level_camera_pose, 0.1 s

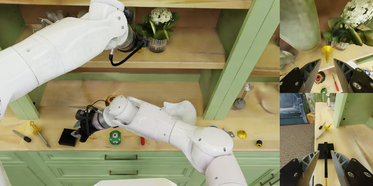R -257 825 480, -76 64 11, 15 0 99, 35. L -16 478 625, 19 71 68, 96 0 -27, 34. Camera 909, 2 76 65, 100 -2 0
R436706370424564511515500599035 L496620406519571568596500473034

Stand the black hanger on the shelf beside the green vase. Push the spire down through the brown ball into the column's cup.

R434707371424564511514500599036
